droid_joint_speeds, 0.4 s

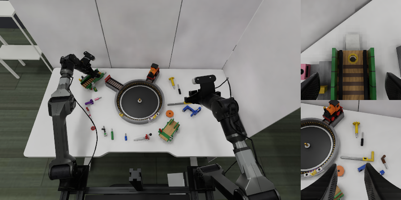R joints 11 62 -63 1 50 0, 300 -241 317, 70 18 -69, 23 -97 -2, 33. L joints 7 149 -142 -21 66 49, 597 307 70, 37 -29 -88, -60 -80 1, 79. Camera -106 -36 939, 51 -2 -86, 1 -100 3

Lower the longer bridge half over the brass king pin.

[0.00, 0.00, 0.00, 0.00, 0.00, 0.00, 0.66, -0.01, 0.07, -0.02, -0.02, -0.07, 0.03, 0.21]
